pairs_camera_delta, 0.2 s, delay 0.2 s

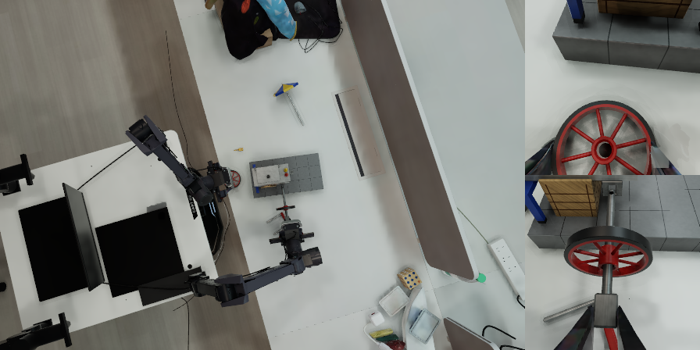R 99 183 1378, -13 -73 67, 99 -15 3, 18. L -135 20 1459, 72 -14 68, 27 96 -8, 75. Camera 1469, 0 -9 -100

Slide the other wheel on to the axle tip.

R: rotation rx=-0.1 ry=+0.0 rz=+0.0 grip=-18 | L: position x=+1 y=+3 z=-1 rotation rx=-1.0 ry=+0.0 rz=+0.5 grip=-41
